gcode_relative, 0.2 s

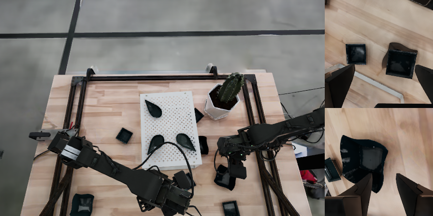R -101 -277 53, -41 11 -91, 87 -25 -42, 31. L -205 3 137, -10 -22 -97, -44 89 -15, 79. Camera -191 22 914, 39 -1 -92, -2 -100 0

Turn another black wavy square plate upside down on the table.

T1 G91 G1 X-4.5 Y1.7 Z-9.6 A0.1 B0.3 C-0.1 S31.7
T2 G91 G1 X0.0 Y0.0 Z0.0 A0.0 B0.0 C0.0 S79.8
